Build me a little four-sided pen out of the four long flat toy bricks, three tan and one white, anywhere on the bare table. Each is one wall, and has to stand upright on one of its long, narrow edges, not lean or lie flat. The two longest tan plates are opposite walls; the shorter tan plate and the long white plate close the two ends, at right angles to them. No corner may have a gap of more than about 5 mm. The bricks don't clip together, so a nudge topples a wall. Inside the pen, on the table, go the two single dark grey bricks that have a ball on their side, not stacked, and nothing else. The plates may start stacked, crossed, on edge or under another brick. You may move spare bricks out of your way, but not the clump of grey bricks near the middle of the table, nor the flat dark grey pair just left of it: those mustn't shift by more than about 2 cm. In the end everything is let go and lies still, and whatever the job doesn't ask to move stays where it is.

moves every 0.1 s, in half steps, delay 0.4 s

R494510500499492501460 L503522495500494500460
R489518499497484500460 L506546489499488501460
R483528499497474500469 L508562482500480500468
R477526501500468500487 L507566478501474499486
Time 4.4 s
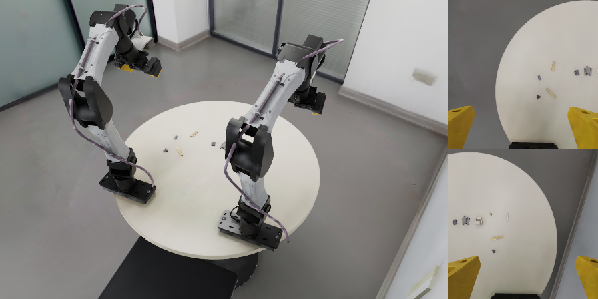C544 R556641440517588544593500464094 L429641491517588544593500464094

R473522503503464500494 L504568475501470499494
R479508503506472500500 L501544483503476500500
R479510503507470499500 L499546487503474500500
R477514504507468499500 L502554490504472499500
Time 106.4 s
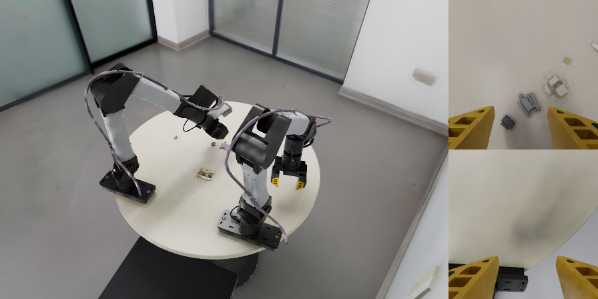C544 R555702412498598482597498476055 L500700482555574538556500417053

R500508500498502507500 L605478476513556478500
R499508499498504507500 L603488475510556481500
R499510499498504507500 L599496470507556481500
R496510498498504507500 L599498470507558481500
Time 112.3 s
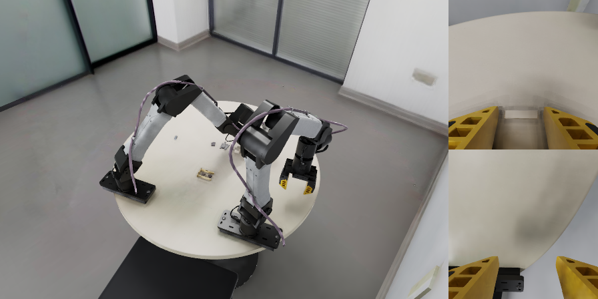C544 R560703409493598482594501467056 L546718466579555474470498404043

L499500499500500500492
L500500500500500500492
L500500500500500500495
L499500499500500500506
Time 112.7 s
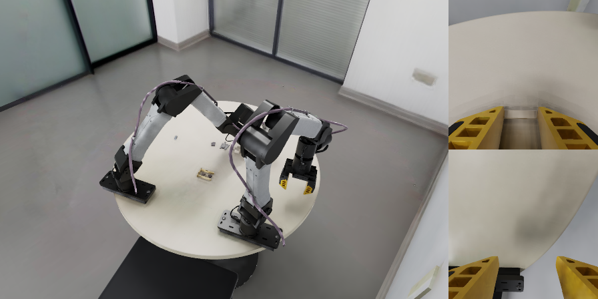C544 R560703409493598482594501467056 L546718466579556474470498404032

hold
hold
hold
hold
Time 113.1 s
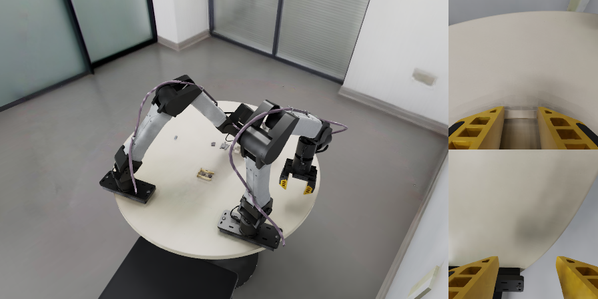C544 R560703409493598482594501467056 L546718466579556474470498404032

L501488501
L504476502503500497500
L507454505506500492500
L512434508508500488500
L511420506511500488500
L510402505514500485500
L501394501519500491500
L492396494521502497500
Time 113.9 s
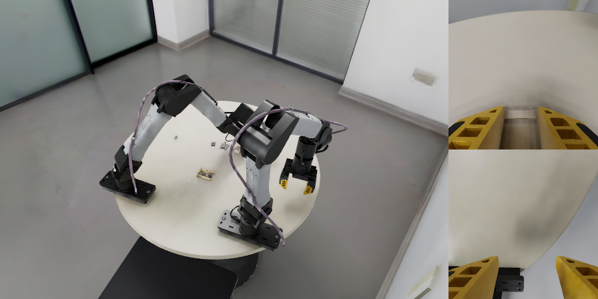C544 R560703409493598482594501467056 L545718466578556474471497404032

L483408483527504506500
L477416477531504510500
L473430476532504515500
L471440480532504517500
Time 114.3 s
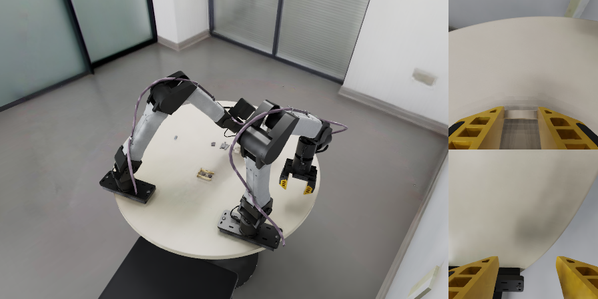C544 R560703409493598482594501467056 L543712466577559476472497404032

L471450483530504519500
L474452486530504519500
L481446488533504516500
L486438491533502513500
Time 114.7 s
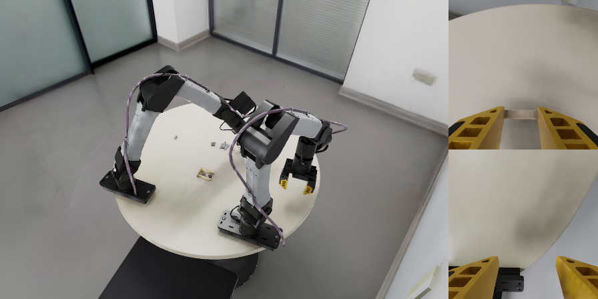C544 R560703409493598482594501467056 L536706460565573479471498404032

L491434492532502512500
L491434492530502513500
L491438492529502514500
L489440491529502514500
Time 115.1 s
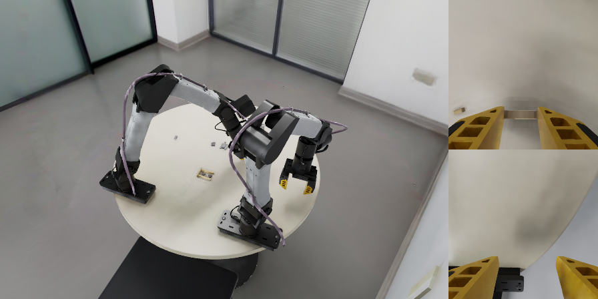C544 R560703409493598482594501466056 L525708454546587484470498405032

L489442491528500513500
L491444490528498513500
L489452488526498514500
L488462487525498516500
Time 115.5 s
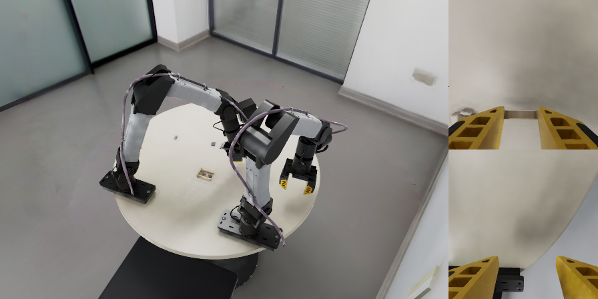C544 R560703409493598482594501466056 L516707449526596491467500405032

L485478486523498520500
L484492485521498524500
L481510485521498530500
L481520485521498530500
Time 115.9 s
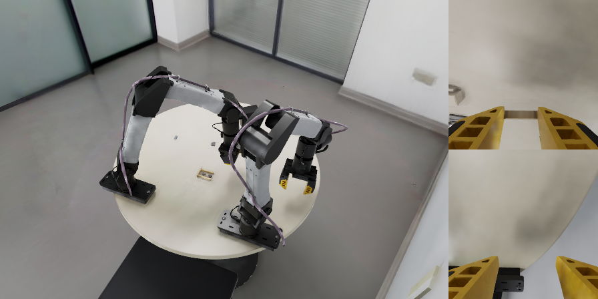C544 R560703409493598482594501466056 L508705445506600499465502406032

L496512493519498518500
L504508496515498511500
L506506498514498509500
L506510495511500509500
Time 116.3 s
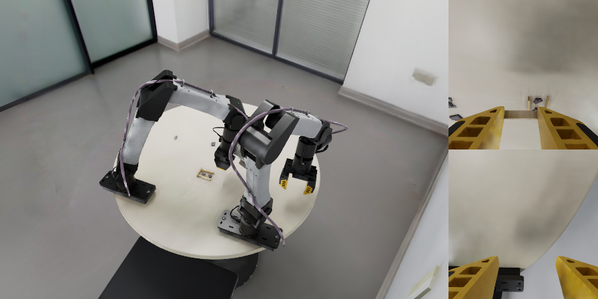C544 R560703409493598482594501467056 L500706440484598507464501407032

L509510495509500508500
L517502498508500500500
L520500501507500496500
L518502500507502496500
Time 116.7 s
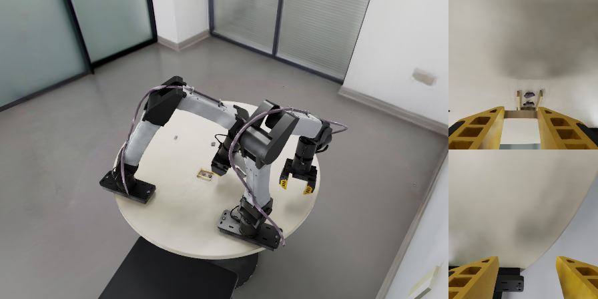C544 R560703409493598482594501467056 L495710438469594512464500407032

L516506500504502499500
L514508498504502502500
L514508498504502502500
L518504500504502496500
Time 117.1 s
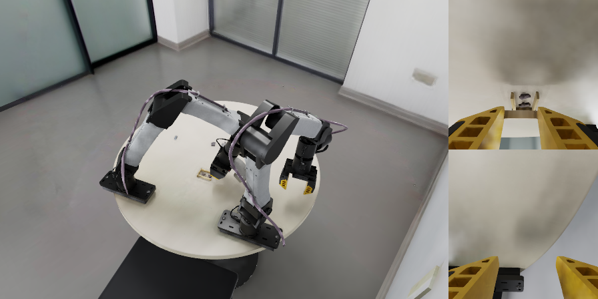C544 R560703409493598482594501467056 L493712437463592514465500406032

L521498500505502493500
L523494501505502490500
L523494501503502492500
L523494501503504492500
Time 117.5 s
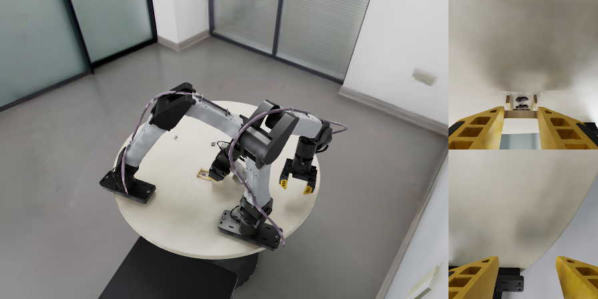C544 R560703409493598482594501466056 L492714437458590514465499406032

L524494500503504492500
L521496500503502492500
L516498500503502495500
L508500500
L506500500
hold
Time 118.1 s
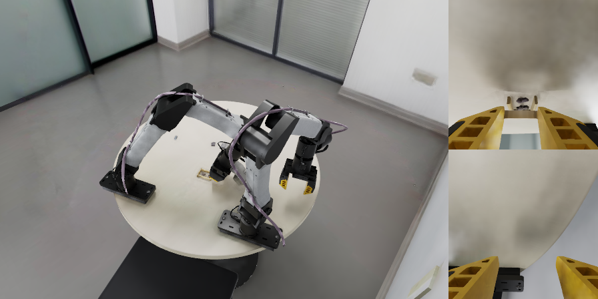C544 R560703409493598482594501466056 L493714437460590516464500407032

hold
hold
hold
hold
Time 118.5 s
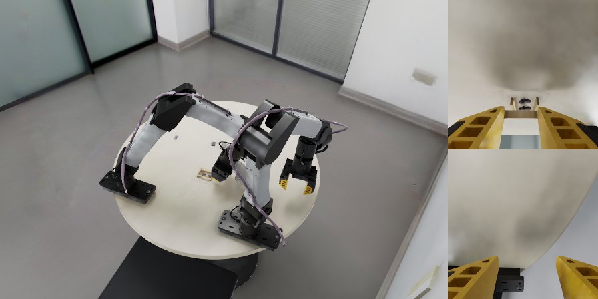C544 R560703409493598482594501466056 L494714437461591517464502407032

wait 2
L493508501498502504500
L490514501498502510500
L487516501498502510500
L487516501498502510500
L486512502498502510500
L486512502498502510500
L486510502498502510500
L486508502500502508500
L486502502500502508500
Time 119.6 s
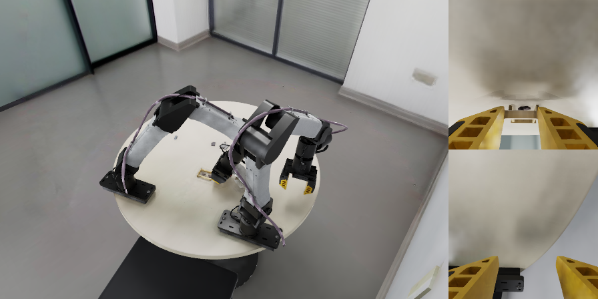C544 R560703409493598482594501466056 L494717437458589517464500407032

L484500503500502508500
L487500503500502508500
L489500502500502506500
L490500504
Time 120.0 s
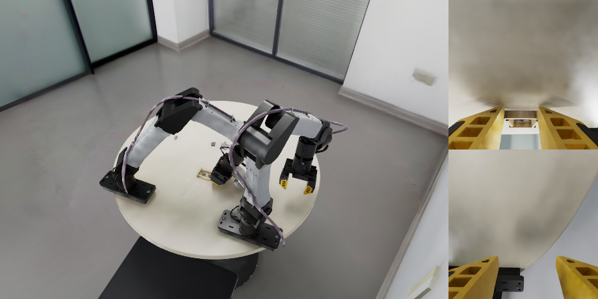C544 R560703409493598482594501466056 L493719437456588517464499407032

L490500501
L490500501
L490500501
L490500501
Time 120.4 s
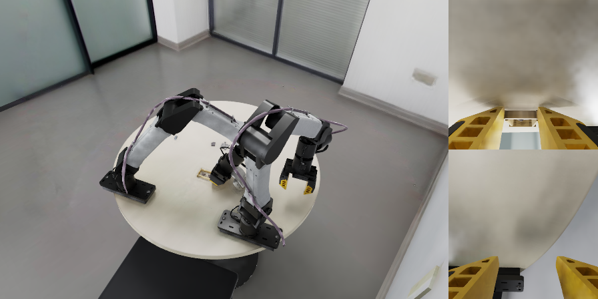C544 R560703409493598482594501466056 L492719437454587517463499407032

L490500501
L491500502
L493500501
L496500501
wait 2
L499500501500500500518
L500500500500500500518
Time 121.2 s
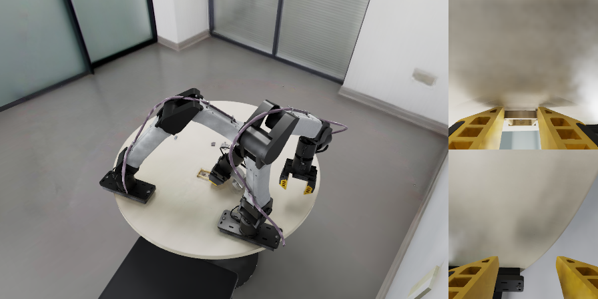C544 R560703409493598482594501466056 L491719437453587517463499407032

L501500499500500500510
hold
hold
hold
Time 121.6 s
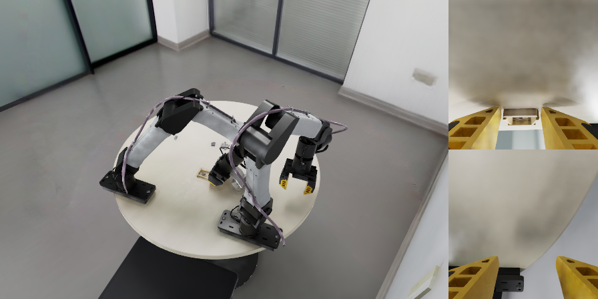C544 R560703409493598482594501466056 L491719437452586517463498407044

L508488500500500494500
L513476502501500489500
L520458501501500483500
L525438501501500475500
L528424502501500467500
L527420503499500463500
L516434500495500461500
L506446500492502461500
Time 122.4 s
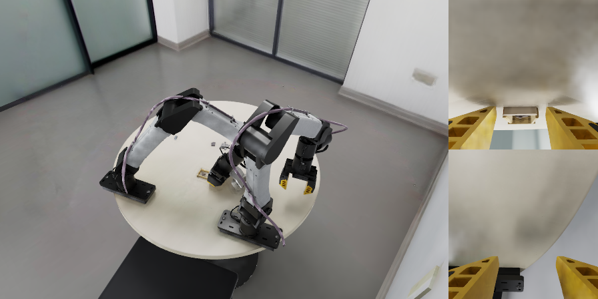C544 R560703409493598482594501466056 L491717437454587518462499407049

L494462500485502462500
L491472502482502462500
L489480499478502463500
L488482495478504463500
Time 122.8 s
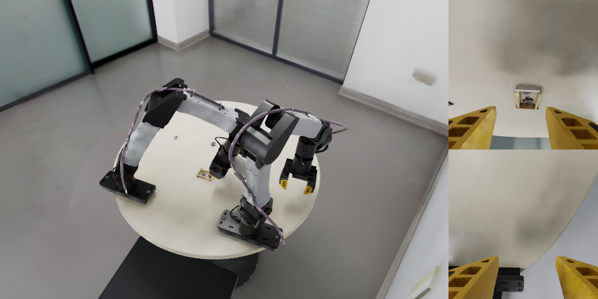C544 R560703409493598482594501466056 L495708437471594519462506408049

L489484491478504466500
L491482490479504470500
L495484491482504476500
L498486491486504481500
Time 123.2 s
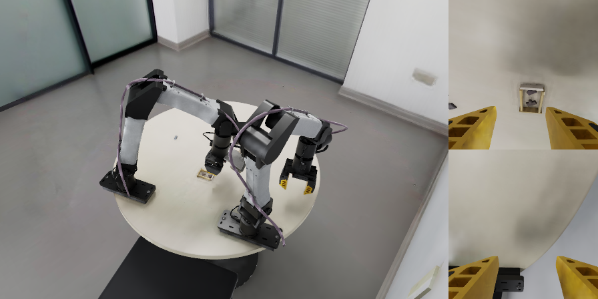C544 R560703409493598482594501466056 L494706439491599513463509408049

L500486492489502488500
L502486493492502491500
L503484495493500493500
L503484495493500493500
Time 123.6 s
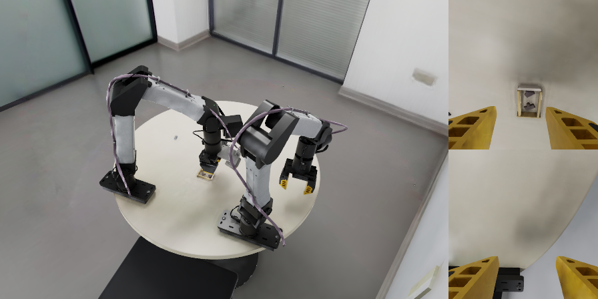C544 R560703409493598482594501466056 L492706439504600506463507408049

L504484496495498491500
L503486497496498493500
L503492497
hold
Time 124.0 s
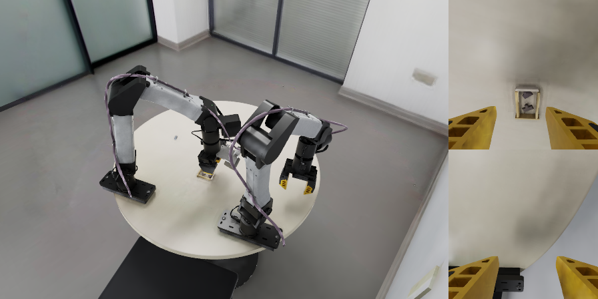C544 R560703409493598482594501466056 L492706438506600504462506408049

hold
hold
hold
hold
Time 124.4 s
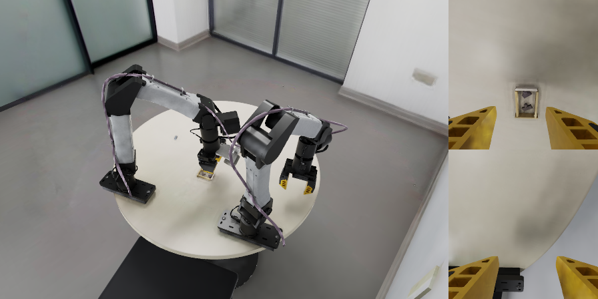C544 R560703409493598482594501466056 L492704437509600502462505408049

hold
hold
hold
hold
